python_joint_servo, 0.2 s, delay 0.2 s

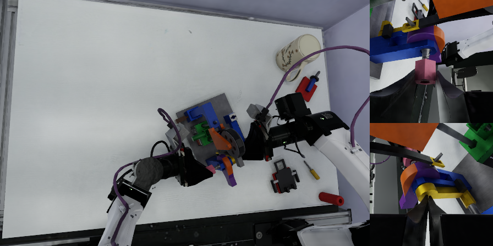R joints 12 111 79 -65 -69 -42, 270 -96 121, -24 90 -36, 62 -14 -77, 0. L joints -29 101 29 64 51 -65, 236 -1 118, 17 -98 -8, -31 -13 94, 26. Camera 297 199 700, 12 -23 -97, -2 -97 23
right.servo_j([0.209, 1.945, 1.371, -1.129, -1.202, -0.738])
right.gripper.move(0.000)
left.servo_j([-0.514, 1.761, 0.510, 1.112, 0.882, -1.142])
left.gripper.move(0.026)

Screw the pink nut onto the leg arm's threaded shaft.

left.servo_j([-0.537, 1.777, 0.529, 1.114, 0.845, -1.139])
left.gripper.move(0.000)
